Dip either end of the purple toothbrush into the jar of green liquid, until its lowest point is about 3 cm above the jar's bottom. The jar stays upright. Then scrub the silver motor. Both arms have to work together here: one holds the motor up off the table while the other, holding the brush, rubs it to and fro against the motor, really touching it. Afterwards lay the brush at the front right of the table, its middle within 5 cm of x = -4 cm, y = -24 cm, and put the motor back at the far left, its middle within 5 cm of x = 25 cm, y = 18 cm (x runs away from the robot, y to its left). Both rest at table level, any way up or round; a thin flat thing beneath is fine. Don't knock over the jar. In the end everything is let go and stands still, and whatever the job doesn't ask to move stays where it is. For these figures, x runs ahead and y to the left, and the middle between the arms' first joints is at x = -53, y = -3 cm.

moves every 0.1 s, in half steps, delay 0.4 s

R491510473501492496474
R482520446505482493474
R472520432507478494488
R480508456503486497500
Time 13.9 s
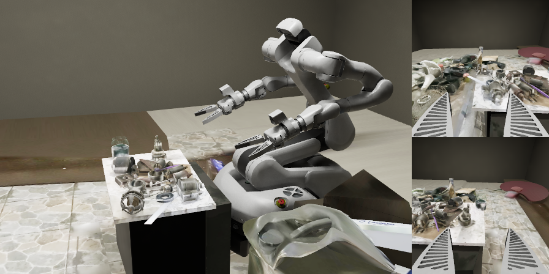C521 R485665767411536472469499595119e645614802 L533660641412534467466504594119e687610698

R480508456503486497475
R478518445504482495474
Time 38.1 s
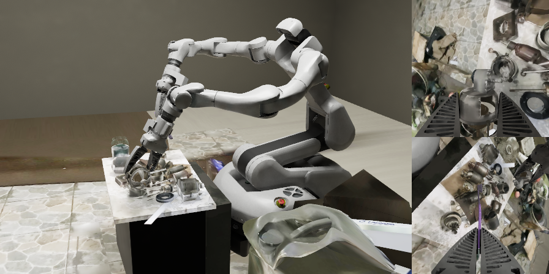C521 R443652725475583451448445434005e514598835 L430677624452586483575550544083e553595628

R524566550495524468496 L494522481
R525568548493526467496 L497526484
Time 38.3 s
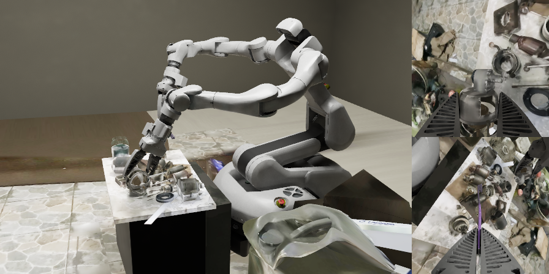C521 R445656730479584450438449441005e516597837 L430680621454586481575550543083e552594629

R525568548493526467496 L497526484
R526568549495524468496 L496528483
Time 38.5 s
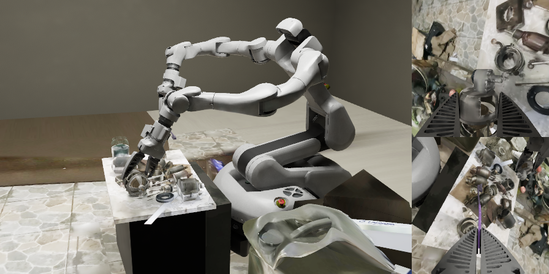C521 R447660734485584448428455448005e519598839 L429681618453586480575550543083e552594629

R526568549495524468496 L495528485
R525568546493524467496e517524506 L497528486
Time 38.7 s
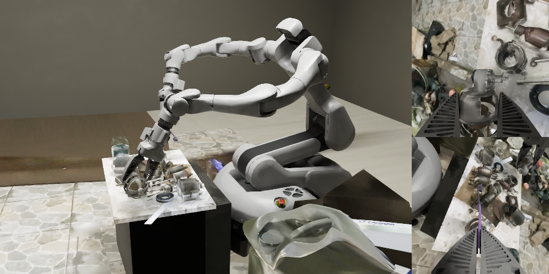C521 R450666737490584447419462455005e521598841 L429683617453586480575550543083e551595630

R524570543493522467496e514528503 L497528486
R535590537497518469496 L498524489
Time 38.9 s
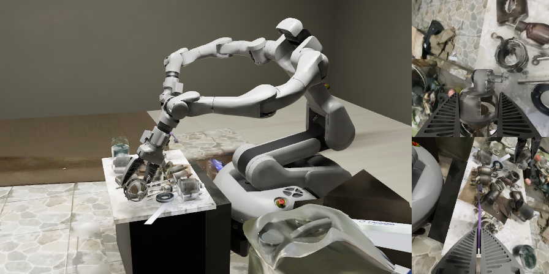C521 R452671741495583445412470463005e523599842 L428686616453586480575550543083e551596630

R525582524498512478496 L498516493
R514556514499508487496 L498508495
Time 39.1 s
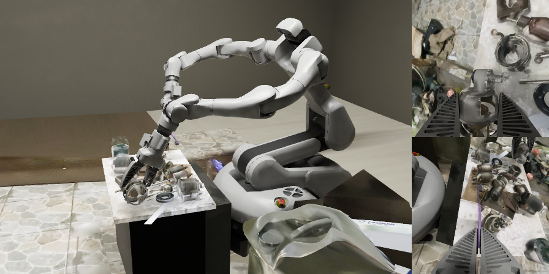C521 R453676745498582442407478472005e524600843 L428689614453586480575550543083e551597631

R510548508499504491496 L498506495
R507546503498504493496 L497504497
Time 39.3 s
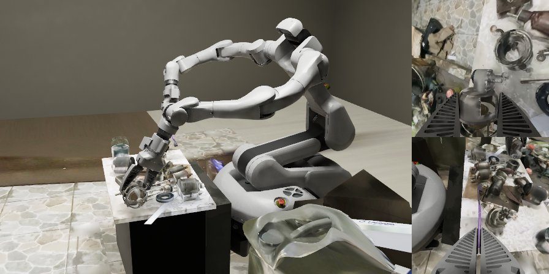C521 R455683749503580440403488479005e525603843 L428691613453586480575550543083e550598632

R507544503498504493496 L499504497
R509536504 L500504496
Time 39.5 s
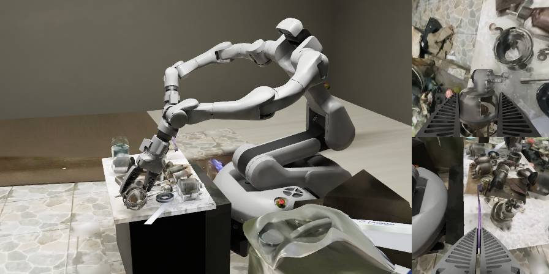C521 R457689750505579439402494483005e525605842 L428693613454586480575550543083e550598633

R507530503 L500502496
R507524503501500496496 L498502495
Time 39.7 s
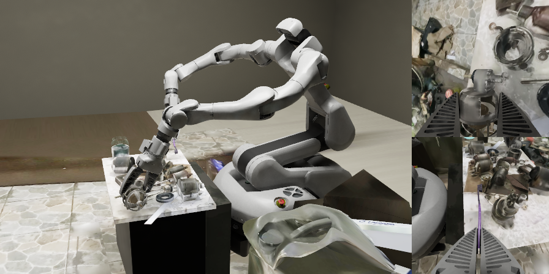C521 R457693751506579438401496485005e525607842 L428694613454586480575550543083e550598633

R507522505 L498502495
R509522505 L500502496
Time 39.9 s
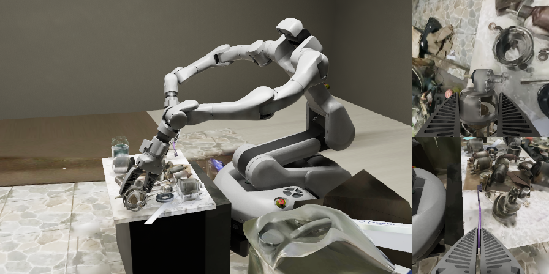C521 R457696751506578438401497486005e525608841 L428694613454586480575550543083e550598633

R511522506 L500502496
R508522507e507516498 L498502495
